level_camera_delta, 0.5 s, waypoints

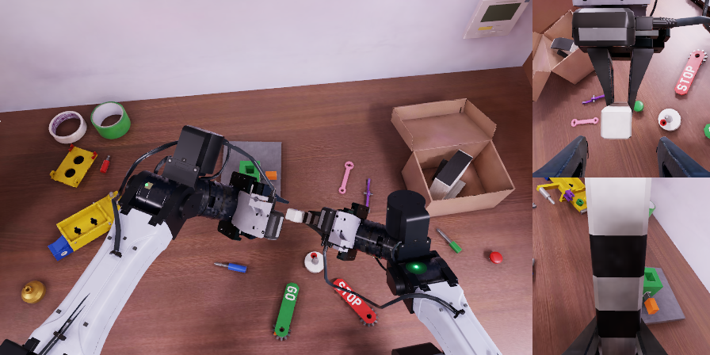R 75 723 292, -83 34 45, 29 -43 85, 20. L 6 643 269, 82 58 4, -27 44 -86, 42. Camera 919, -2 88 47, 100 2 0

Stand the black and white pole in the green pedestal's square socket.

R494493494502497502480 L500500500500500500499
